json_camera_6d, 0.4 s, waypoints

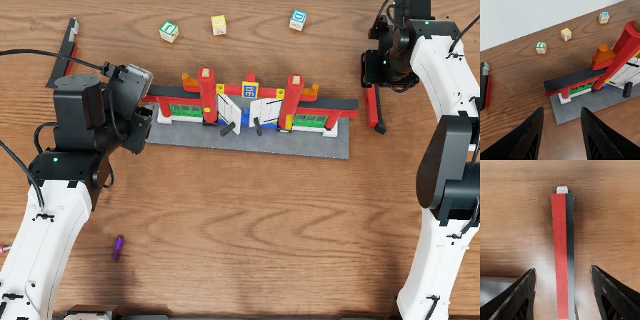R 287 -171 940, -3 7 100, 100 0 3, 57. L -175 -95 776, 24 -46 85, 91 41 -3, 42. Camera 885, 1 -33 -94
{"right": {"position": [0.287, -0.171, 0.940], "rotation": [-0.001, -0.998, 0.071, 0.999, 0.002, 0.034], "gripper": 0.057}, "left": {"position": [-0.175, -0.095, 0.776], "rotation": [0.336, -0.786, -0.519, 0.912, 0.409, -0.030], "gripper": 0.042}}

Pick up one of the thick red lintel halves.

{"right": {"position": [0.288, -0.167, 0.940], "rotation": [0.009, -0.997, 0.083, 1.000, 0.010, 0.007], "gripper": 0.058}, "left": {"position": [-0.240, -0.047, 0.738], "rotation": [0.378, -0.717, -0.586, 0.812, 0.561, -0.163], "gripper": 0.042}}
